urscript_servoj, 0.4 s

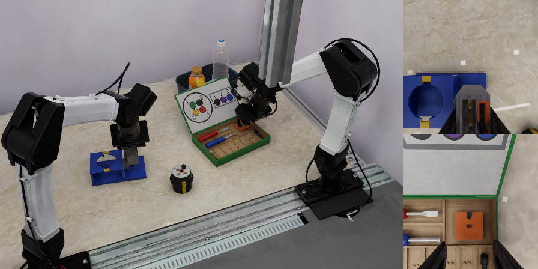R joints 22 87 48 -24 5 9, 321 -284 52, 44 8 -90, 20 -98 1, 55. L joints -52 101 74 -41 -20 -40, 290 113 106, 48 -7 -87, -16 -99 -1, 32. Camera -643 245 909, 72 -27 -64, -36 -93 -1
servoj([0.3923, 1.5167, 0.8317, -0.4248, 0.0915, 0.1621]) # right
rq_move(105) # right
servoj([-0.9155, 1.7597, 1.2954, -0.7225, -0.3530, -0.6912]) # left
rq_move(169) # left

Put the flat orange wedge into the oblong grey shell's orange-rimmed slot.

servoj([0.3902, 1.5620, 0.7884, -0.3053, 0.0923, 0.1691]) # right
rq_move(108) # right
servoj([-0.9137, 1.7751, 1.3042, -0.7263, -0.3465, -0.6924]) # left
rq_move(255) # left
